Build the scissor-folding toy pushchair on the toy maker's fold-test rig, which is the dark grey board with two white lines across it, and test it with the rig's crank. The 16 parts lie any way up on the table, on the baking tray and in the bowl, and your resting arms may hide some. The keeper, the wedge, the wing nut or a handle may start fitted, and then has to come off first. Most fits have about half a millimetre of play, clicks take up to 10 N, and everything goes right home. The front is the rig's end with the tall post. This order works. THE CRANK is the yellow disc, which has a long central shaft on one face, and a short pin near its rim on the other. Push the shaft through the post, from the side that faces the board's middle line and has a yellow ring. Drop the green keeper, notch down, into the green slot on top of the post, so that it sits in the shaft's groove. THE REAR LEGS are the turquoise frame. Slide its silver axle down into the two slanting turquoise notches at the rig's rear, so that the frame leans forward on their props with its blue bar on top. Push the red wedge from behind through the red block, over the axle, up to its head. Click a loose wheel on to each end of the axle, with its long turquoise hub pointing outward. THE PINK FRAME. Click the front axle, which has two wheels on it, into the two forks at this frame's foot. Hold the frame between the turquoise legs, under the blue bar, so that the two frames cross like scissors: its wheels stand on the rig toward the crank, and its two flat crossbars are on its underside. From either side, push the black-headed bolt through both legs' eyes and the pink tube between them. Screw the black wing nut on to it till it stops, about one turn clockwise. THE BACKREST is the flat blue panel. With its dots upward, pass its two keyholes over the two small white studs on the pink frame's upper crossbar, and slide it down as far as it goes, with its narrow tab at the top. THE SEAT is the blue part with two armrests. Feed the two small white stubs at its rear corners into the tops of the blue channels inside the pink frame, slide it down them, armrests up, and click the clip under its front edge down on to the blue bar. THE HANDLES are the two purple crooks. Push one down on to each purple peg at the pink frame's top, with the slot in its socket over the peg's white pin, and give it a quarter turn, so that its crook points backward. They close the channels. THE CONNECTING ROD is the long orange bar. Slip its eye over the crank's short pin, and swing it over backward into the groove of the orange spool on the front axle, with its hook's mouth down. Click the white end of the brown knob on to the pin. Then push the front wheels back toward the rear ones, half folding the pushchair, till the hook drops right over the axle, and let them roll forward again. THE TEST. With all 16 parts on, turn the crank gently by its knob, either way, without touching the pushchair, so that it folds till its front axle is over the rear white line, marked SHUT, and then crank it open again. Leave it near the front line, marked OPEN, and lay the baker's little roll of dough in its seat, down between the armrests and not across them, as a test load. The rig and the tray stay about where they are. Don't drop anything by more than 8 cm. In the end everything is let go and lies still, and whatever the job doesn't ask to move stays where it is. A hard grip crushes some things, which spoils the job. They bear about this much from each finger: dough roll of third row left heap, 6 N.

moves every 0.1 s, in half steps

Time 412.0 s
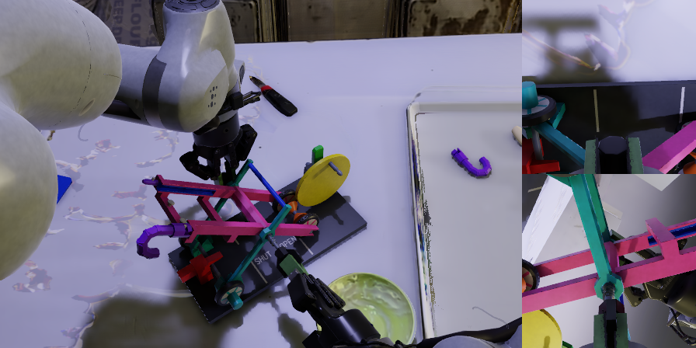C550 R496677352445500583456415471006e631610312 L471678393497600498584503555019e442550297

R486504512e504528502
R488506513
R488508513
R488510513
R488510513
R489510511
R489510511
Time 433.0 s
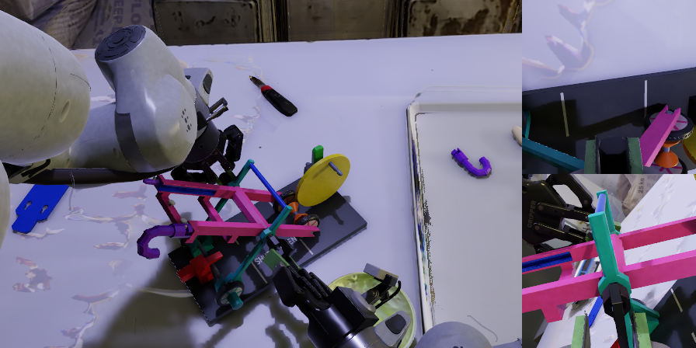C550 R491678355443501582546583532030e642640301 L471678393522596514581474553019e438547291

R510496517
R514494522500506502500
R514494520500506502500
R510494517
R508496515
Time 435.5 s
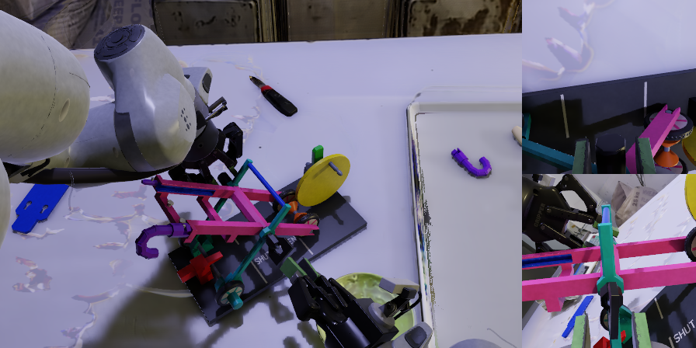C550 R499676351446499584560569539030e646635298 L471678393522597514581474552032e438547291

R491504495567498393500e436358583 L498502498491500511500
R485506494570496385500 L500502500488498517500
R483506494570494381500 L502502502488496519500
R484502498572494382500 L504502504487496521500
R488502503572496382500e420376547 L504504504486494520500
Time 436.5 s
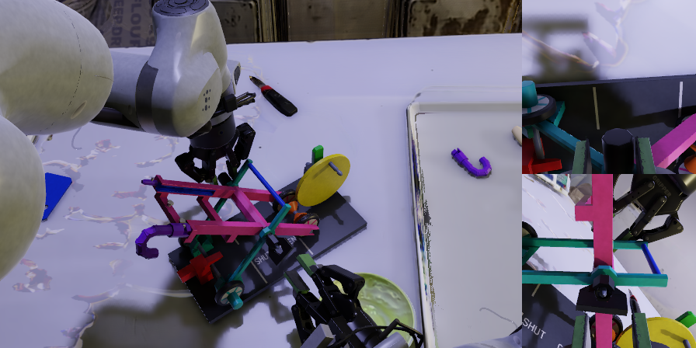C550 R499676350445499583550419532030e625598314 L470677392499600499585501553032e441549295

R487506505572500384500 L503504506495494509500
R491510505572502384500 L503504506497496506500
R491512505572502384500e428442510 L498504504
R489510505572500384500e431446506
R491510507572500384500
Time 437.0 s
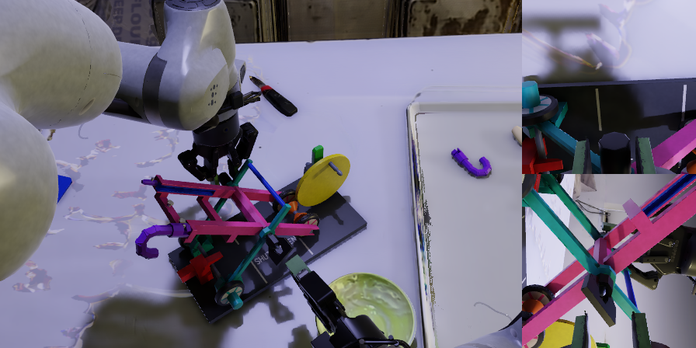C550 R499676350444498583481403486030e614588315 L470678392497600497584504553032e442550297

R495512507548502417500
R493510507528502451500e466478502
R491508505511502475500e477490503
R493510507504504486500
R493514507499504492500
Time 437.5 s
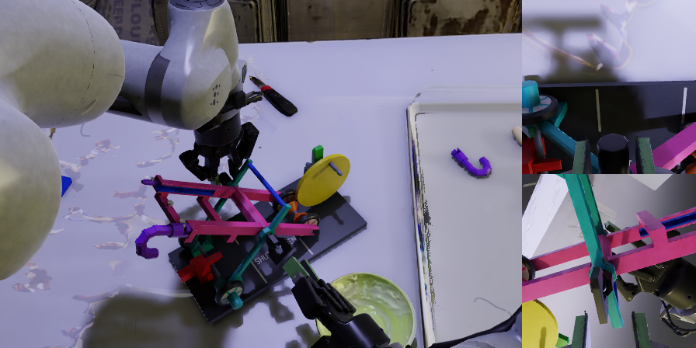C550 R499675350444498583457415469030e610583314 L471678393496600497584505555032e442551298

R493514507499504494500
R491512505498502496500
R489508505
R489504505
R493502507
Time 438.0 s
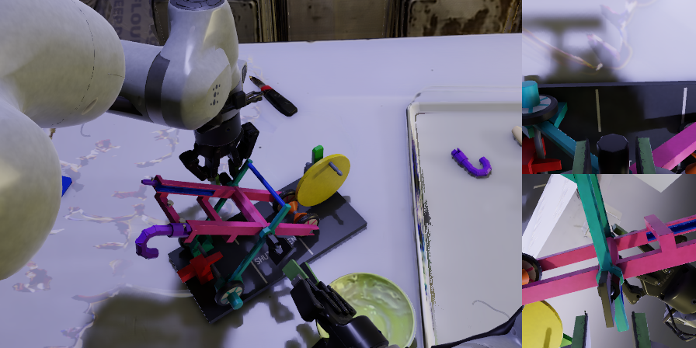C550 R498677349445501583454416470030e608583315 L471678393496600497584505555032e442551298

R495502507
R497500508
R497502506
hold
R498504500
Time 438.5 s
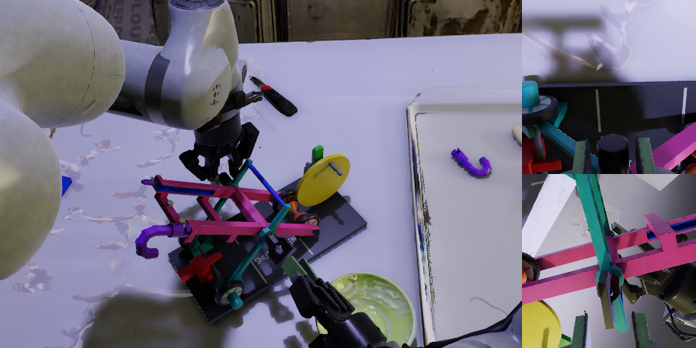C550 R498677351445500583454416470030e608584315 L471678393496600497584505555032e442551298

R496504498
R496504498
R491504507
R486504516
R481504524e533544510
R479504526e543554509
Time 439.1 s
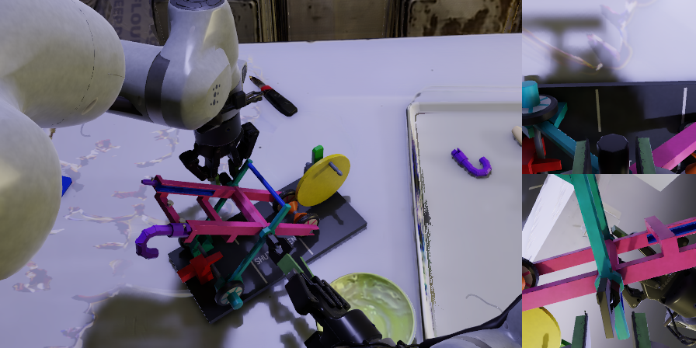C550 R496677352444500583455416470030e609585316 L471678393496600497584505555032e442551298

R486504520
R494502519
R498500518e560562501
R498496514e563560497
R498492516
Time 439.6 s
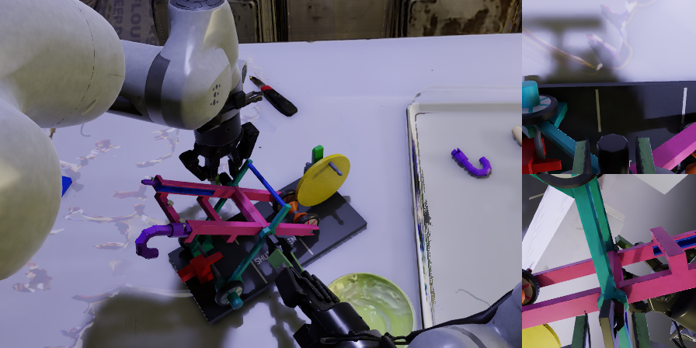C550 R493679355445502583454416471030e612592317 L471678393496600497584505555032e442551298

R500492518
R500492516e555556494
R499490510e545544493
R501490506
R506490503
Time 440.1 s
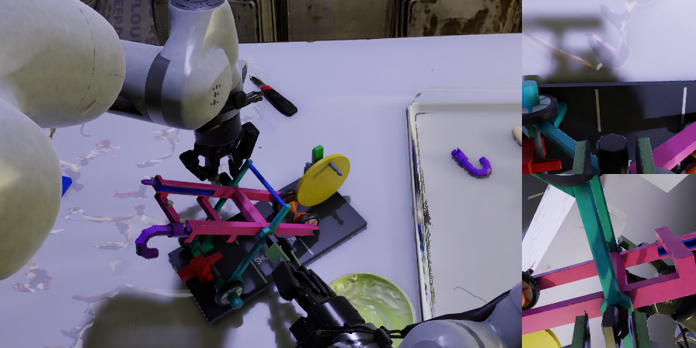C550 R492679358446502584454416473030e617598318 L471678393496600497584505555032e442551298

R506490499
R506488499
R506486499
R508490501
R506494499
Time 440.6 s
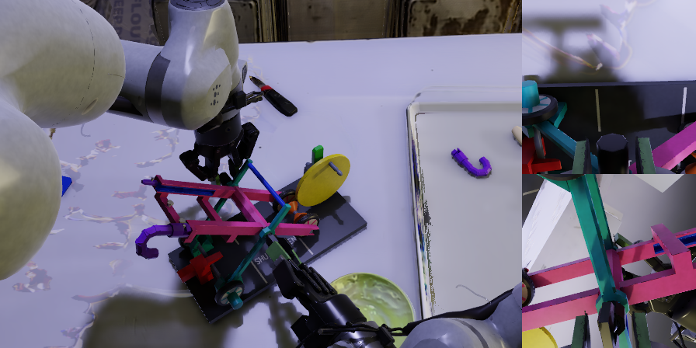C550 R493678358445501583455416471030e619600317 L471678393496600497584505555032e442551298

R504498496
R501500494
R497500494
R499500494
R499498494
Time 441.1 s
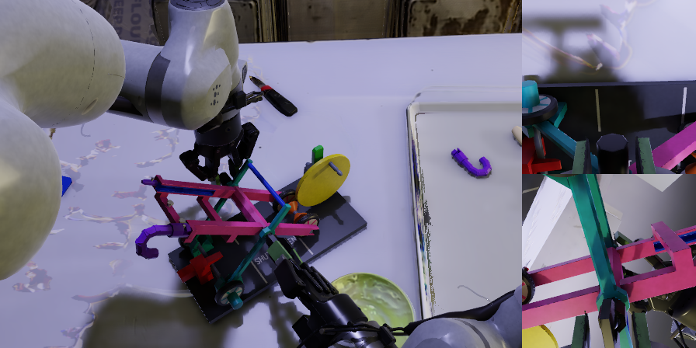C550 R493678358445500583455416471030e621601317 L471678393496600497584505555032e442551298

R500498496
hold
hold
hold
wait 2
R502498500500502498469 L500500500500500500468
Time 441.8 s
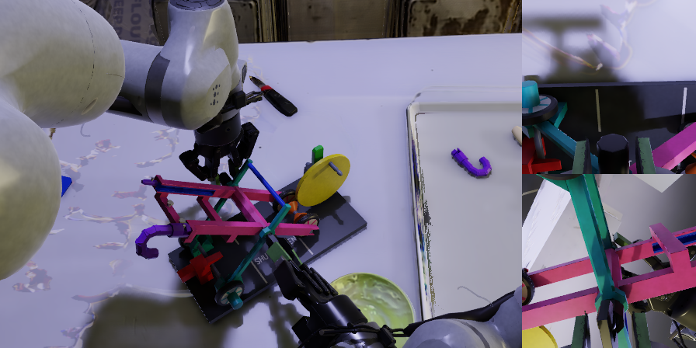C550 R493678358445501583455416471030e621601317 L471678393496600497584505555032e442551298

R502498500500502498469 L500500500500500500468
R502498500500502498471 L500500500500500500469
R502500502500502500488 L500500500500500500481
R504500502500502500493 L500500500500500500481
R504500502500502500493 L500500500500500500481
R502500502500502500493
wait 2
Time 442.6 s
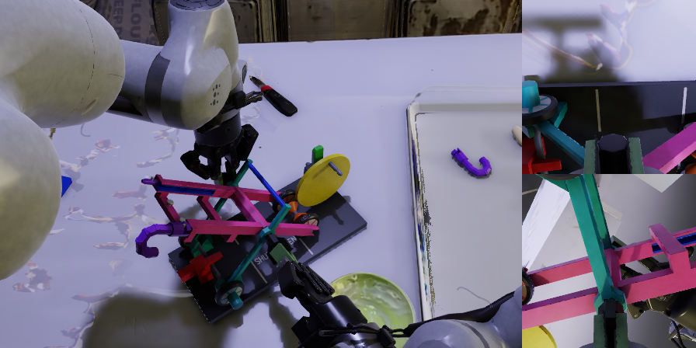C550 R492678357445500583455416470006e621601317 L471678393496600497584505555020e442551298

hold
hold
hold
hold
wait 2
R502500502483500524493 L500500500502500496490
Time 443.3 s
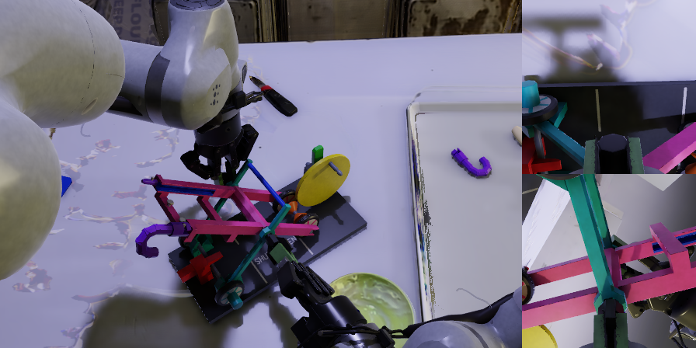C550 R492678357445501584455415471006e621601317 L471678393496600497584505555020e442551298

R502500502466500548493 L500500500505500495490
R502500502451500571493 L500500500505500491490
R502500502444500584493e584612472 L500500500507500489490
R502502504441500590493e595636463 L500500500510500487490
R502502504439500593493 L500500500510500485490
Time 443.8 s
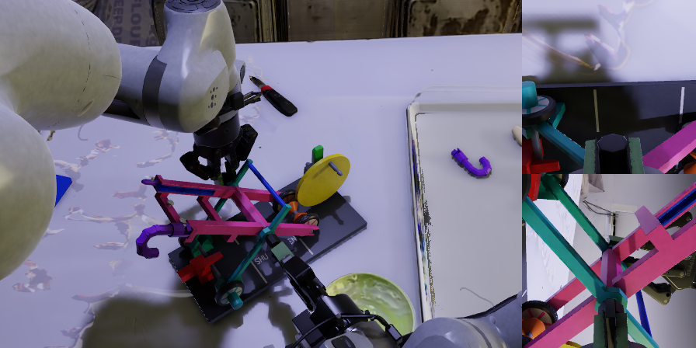C550 R492677358445502583487401493006e624604316 L471678393497600498584504555020e442550297

R502502504438502595493 L500500500510500483490
R500502504438504595493 L500500500510500483490
R500502502438504595493e557618462 L500500500510500483490
R500502502438502595493e544596467 L500500500510500485490
R500502502441500594493 L500500500510500485490
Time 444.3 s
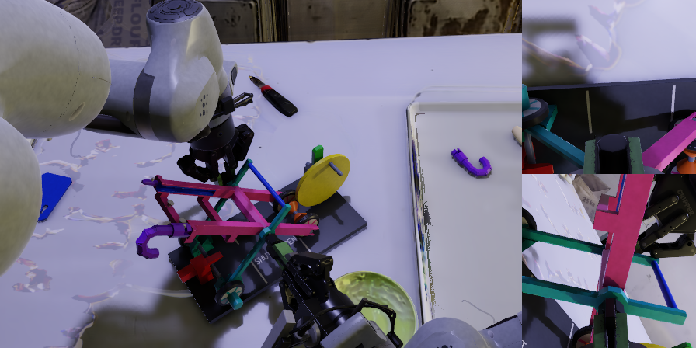C550 R492677358446502584546417531006e634621311 L471678393504600503584496555020e440549295

R500504502443498592493 L500500500510500485490
R500502502443498592493e532568468 L500500500510500485490
R500502502441500594493e528568469 L500500500510500485490
R498502502441500594493 L500500500510500485490
R498502502441500594493 L500500500510500485490
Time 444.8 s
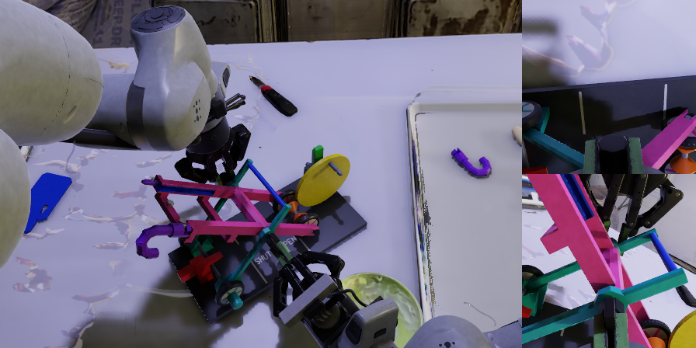C550 R492677358445502584579467552006e637627309 L471678393510599506583489554020e439548294

R498502502443498592493e526574465 L500500500510500485490
R498502502441500594493e524574465 L500500500510498485490
R498504502443500594493 L500500500510500485490
R498504500443500592493 L500500500510500485490
R498504500443498592493e521576460 L500500500510498485490
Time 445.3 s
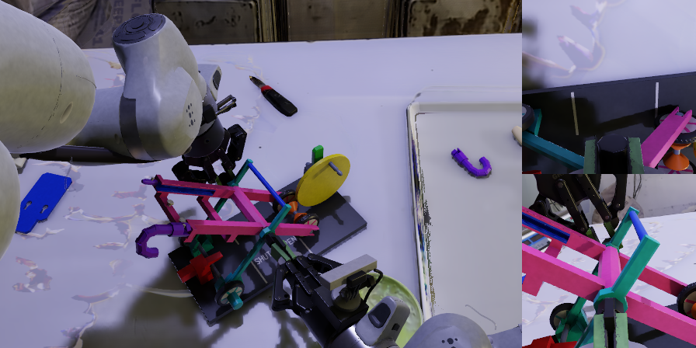C550 R492677359445502584580531552006e639632306 L471678393516598509582481554020e439548292

R498504500443500594493e519576460 L500500500510498487490
R496502500443500594493 L500500500512498487490
R496502500443500592493 L500500500512498487490
R496502500460498568493e514568463 L500500500509498489490
R496502500477498544493e510558469 L500500500507498493490
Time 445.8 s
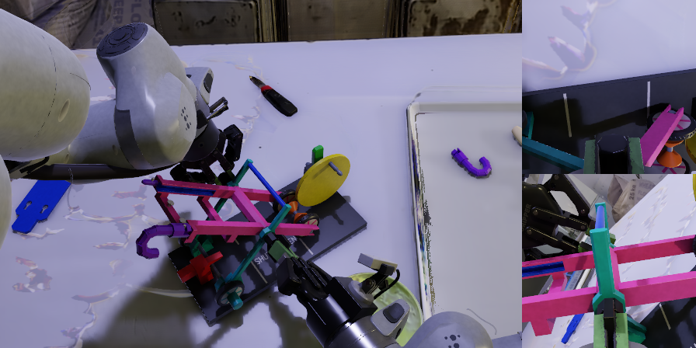C550 R492677359445503584553579532006e641638302 L471678393521597513581475553020e438547292

R496502498489500525493 L500500500505498495490
R496500498496498516493 L500500500504498496490
R496500498499498512493 L500500500504498496490
R496500498499498510493 L500500500504498496490
R496500498499498510493
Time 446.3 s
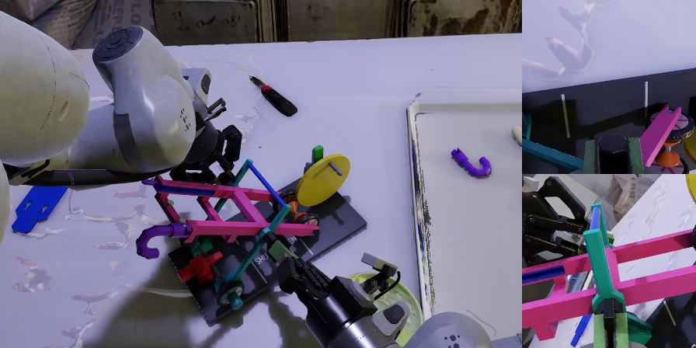C550 R492677359445503584550582530006e642639302 L471678393523596514581473552020e438547291

R496500498499498510493
R496500498499498510493
R496500498499498510493
R496500498499498510493
R496500498499498510493
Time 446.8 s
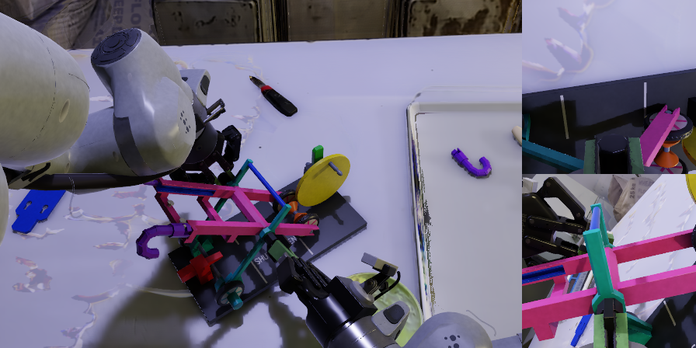C550 R492677359445503584550582530006e642639302 L471678393523596515581472552020e438547291

R496500498499498510493 L500500500500500500514
R496500498499498510493 L500500500500500500511
R496500498499498508493 L500500500500500500512
R496500498 L500500500500500500506
R496500498
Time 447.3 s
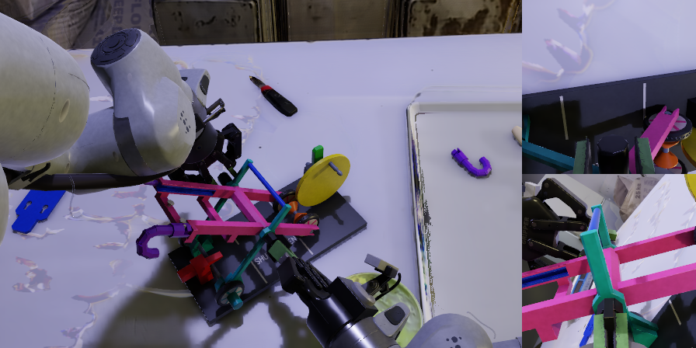C550 R492677359445501583546584530006e642644299 L471678393523596516580472553031e438547291

R496500498
R496500498
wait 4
L500500498493500507500
L500500498488500517500
L498500498483500524500
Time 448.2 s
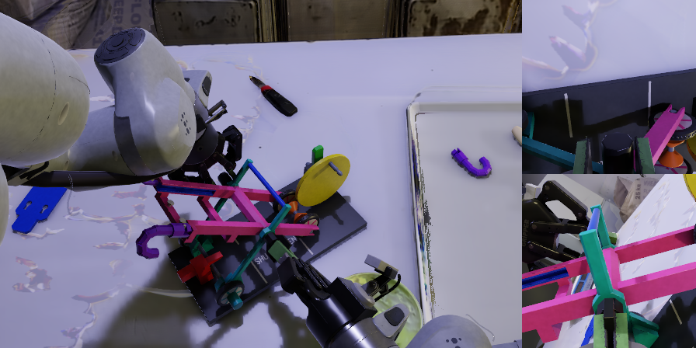C550 R492677359445500584545585529006e642645298 L471678392520597513581476553031e438547291

L500496504480498530500
L501496510480498532500
L498500514478498534500
L498506516478500534500
L498512516478500534500
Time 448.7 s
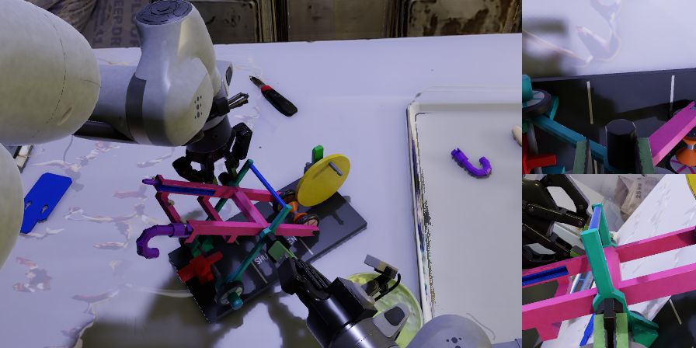C550 R492677359445500583545584530006e643645299 L471676390506600503584493554031e440548292

L500516518483500526500
L500516518490498519500
L498516516494498513469
L494514513497498512469
L490512513497498512470
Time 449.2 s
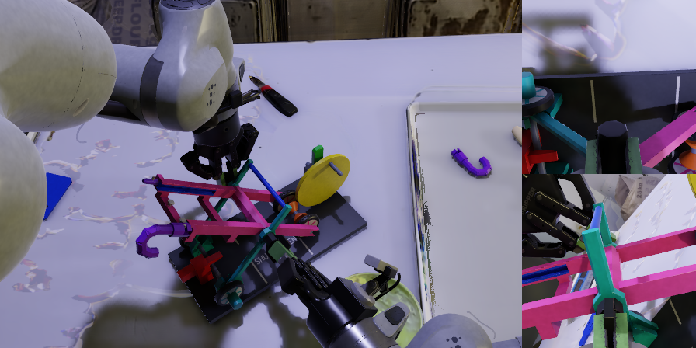C550 R492677359444500583546583531006e642644299 L472676391500600498584502554018e441549295

L489514511497498512482
L491514511497498510482
L491514511499500508482
L491514511
L491514509
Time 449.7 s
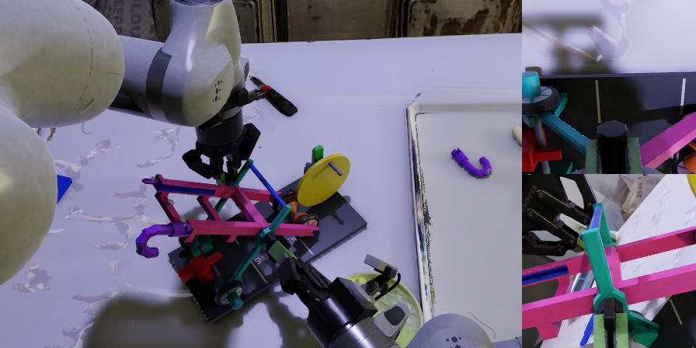C550 R492677359444500583545584530006e642644299 L472676391496600496584506555018e442550296

L491514509
L491514509
L491514509
L491514509
L491512509
L491512509
L491512509
L491512509
L493512509
L493512509
L493512509505500495490
L493512509509500489490
R500500500498500502493e494478513 L493512509514500482490
Re494476515 L493512509519500476490
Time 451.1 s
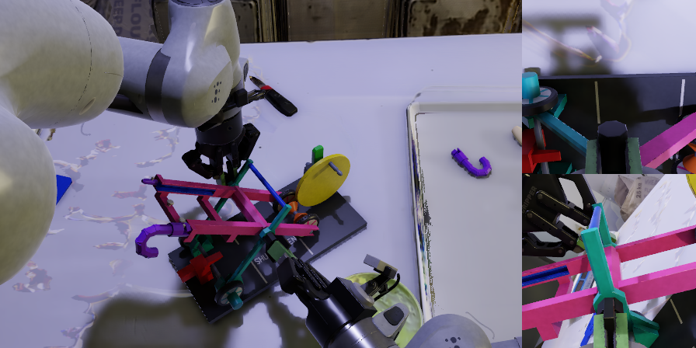C550 R492677359445500583545584530006e642644299 L472676391496600496583505555018e442550296

L500500500500500500490
L500500500500500500490
hold
hold
hold
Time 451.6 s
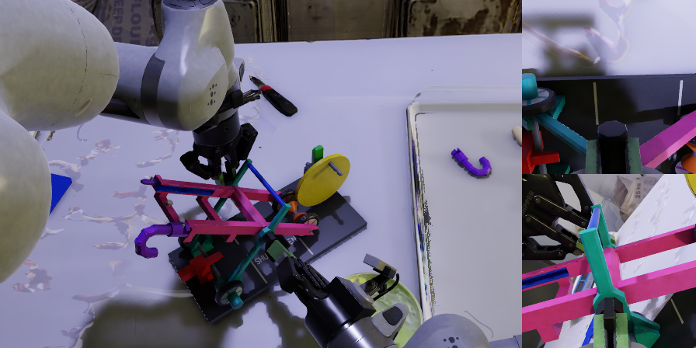C550 R492677359445501583544585529006e642642301 L471676392498600497583503555018e442550296

Re503510492
Re503510492
L502500500500500500514
L502500500500500500513
L502500500500500500513
L504500500500500500507
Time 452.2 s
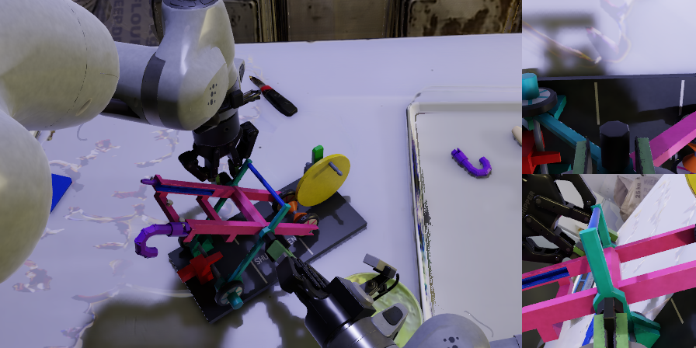C550 R492677359445501583544585529006e642642301 L471677391498600497583503555032e442550296

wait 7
L498502504
L495506505
L493510509
L491514511502502500500
L489514511
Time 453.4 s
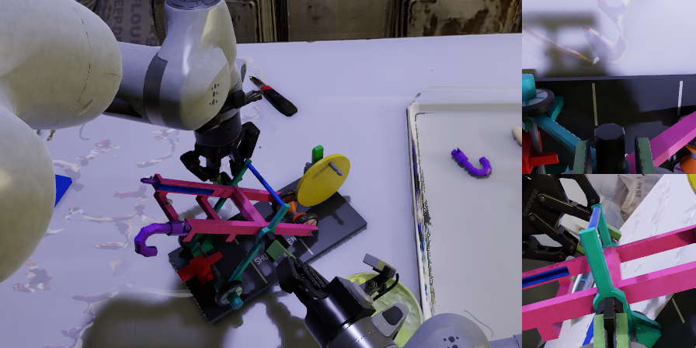C550 R492677359445501583544585529006e642642301 L471677392498600497583504555031e442550297

L491510509
L491506509
L493502509
L493502509
L493502509
L495502509
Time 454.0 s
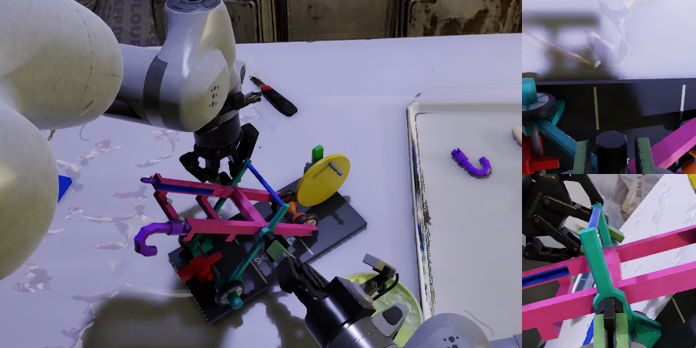C550 R492677359445500583544585529006e642642301 L471678392497600497583504555031e442551297

L495502505
L498502504
R504502500
R504502500
R504502500
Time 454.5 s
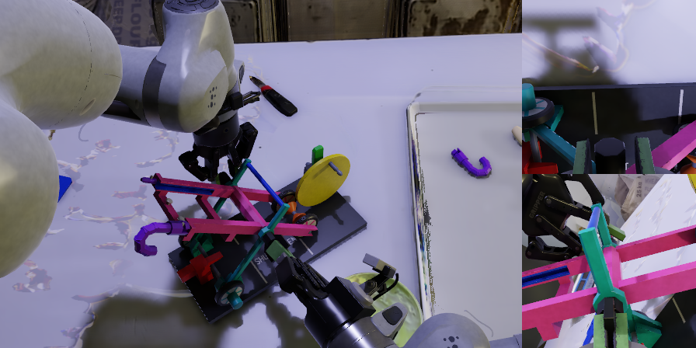C550 R492677359444500583544585529006e642642301 L470679393498600498583503555031e442551298

R504502500
R504502500 L498500498500500500469
R504502500 L498500498500500500469
R504502500 L498500498500500500470
L502498500500500498481
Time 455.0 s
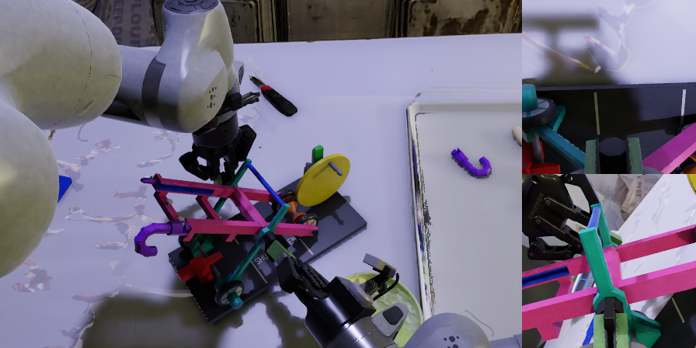C550 R492677359444501583544585529006e642642301 L470679393497600498584503554019e442551298

L502498500500500498481
L502498500500500498481
hold
hold
hold
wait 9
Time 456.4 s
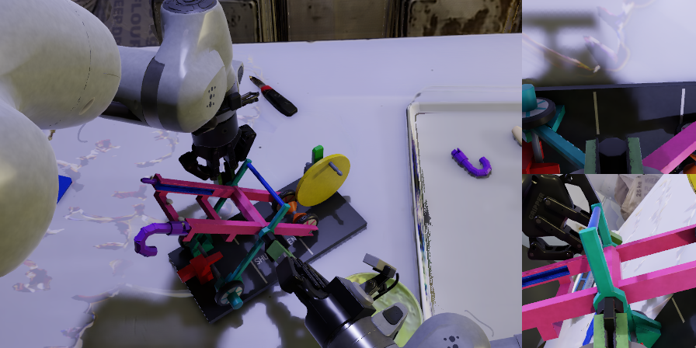C550 R492677359444501583544585529006e642642301 L470679393498600498584503554019e442551298

L502498500505498495490
L502498500509498489490
L502498500512498483490
L502496500514498482490
L500496500514498482490
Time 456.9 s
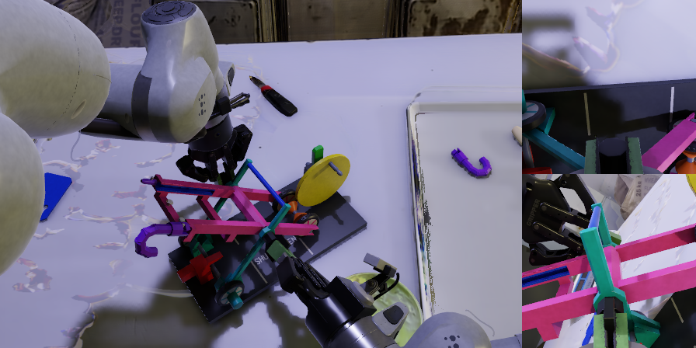C550 R492677359444501583544585529006e642642300 L470679393507600503584493554019e440549296

L500496500514498482490
L500496500514498482490
L500496500514498482490
L500496500514498482490
L500496500514498482490
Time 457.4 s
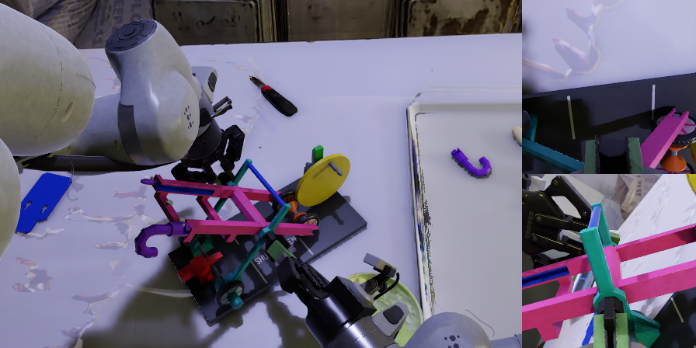C550 R492677359444501583544585529006e642642300 L471679393520597512582477553019e438548293

L500496500510498487490
L500496498505498493490
hold
hold
hold
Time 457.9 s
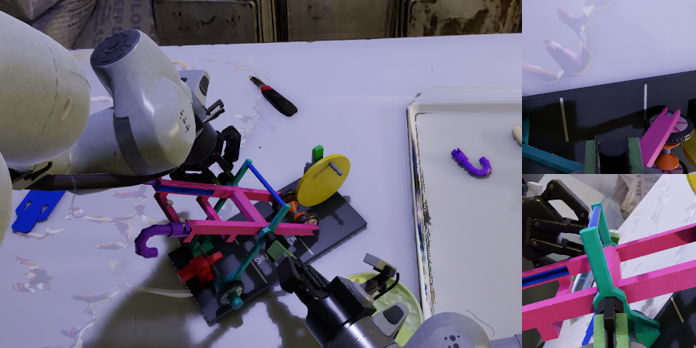C550 R492677359444501583544585529006e642642300 L471679393524596515580472552019e438547292

hold
hold
hold
R502500500502502500540
R502500500502502500540
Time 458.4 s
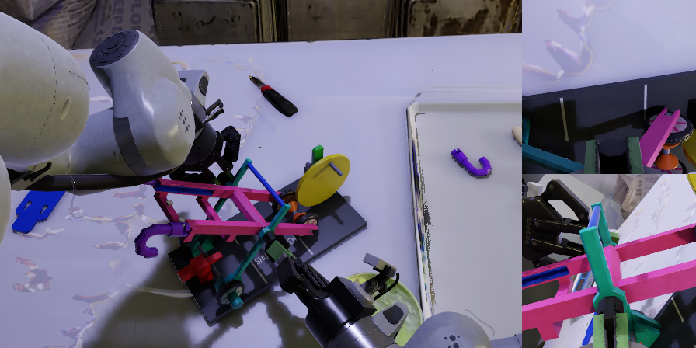C550 R491677359443501582544585529013e642642300 L471679393524596515580472553019e438547292

R502500500502502500540
R507498507502506500540
R507496509502506500527 L502498496
R509494509502506502513 L502498496
R509496511502506502500 L502500496
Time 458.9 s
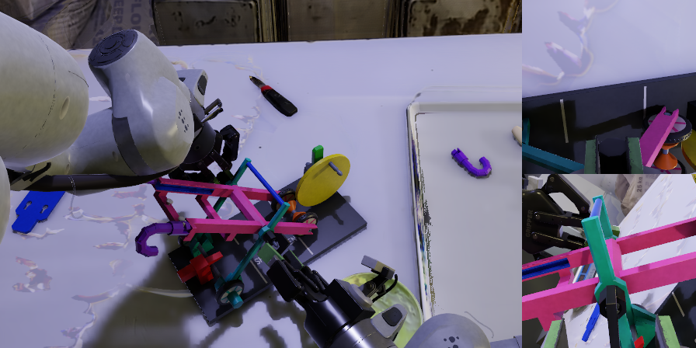C550 R491677358443501582545585530060e642643300 L470678394524596516580471553019e438547292

R509496509 L502500496
R507498507 L502500496
R505500505 L502500496
L502500496
L502500496
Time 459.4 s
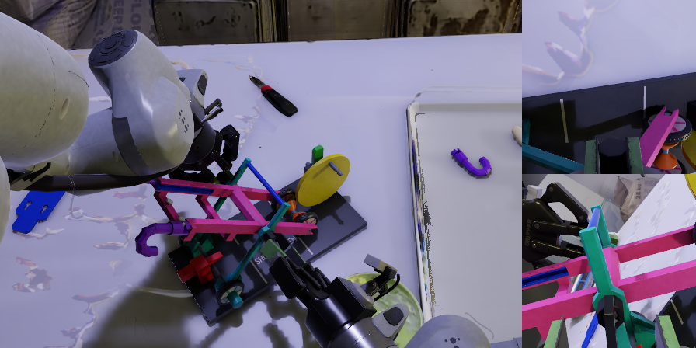C550 R492677359445500584544585529060e642644299 L470678394524596516580471553019e438547292

L502500496
R498500500517500474500 L502500496
R498500500532500449500 L502500496
R496500498545498429500e464378568 L502500496
R493502493550496419500e448342582
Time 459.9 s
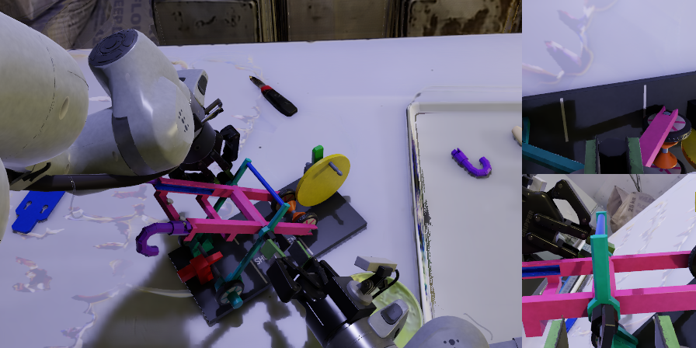C550 R493677360448500585563568539060e641642301 L470678393524596515580471553019e438547292

R491502489552494414500
R491498487555490410500
R493494489555490408500
R497492492555492408500
R499490494555494408500
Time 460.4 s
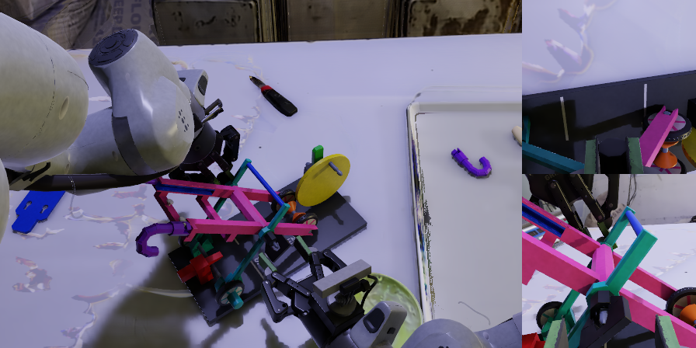C550 R492679360447500585584510553060e633624312 L471678393524596515580472553019e438547292

R497490494555494408500e438366533
R495490493555494410500e441380525
R496492496555496410500
R498492498538496436500
R496494498521496460500e458424511
